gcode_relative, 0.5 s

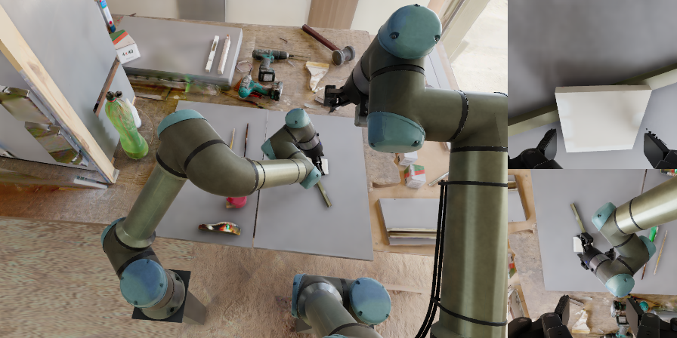R 378 -181 614, 39 0 -92, 0 100 0, 61. L 530 -243 111, -2 -47 -88, 100 -3 0, 88. Camera -127 18 1151, 51 1 -86, 7 -100 2

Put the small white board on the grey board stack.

T1 G91 G1 X0.0 Y0.0 Z0.0 A0.0 B0.0 C0.0 S61.6
T2 G91 G1 X0.3 Y-3.8 Z-5.8 A0.1 B0.1 C0.0 S47.2
